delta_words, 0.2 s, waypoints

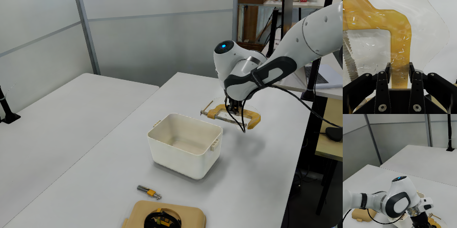R 232 673 1018, 24 93 28, 49 -36 79, 37. Camera 787, -4 55 83, 100 7 0

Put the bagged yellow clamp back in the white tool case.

R left 42 up 56 near 23 tipnear 1 close 37
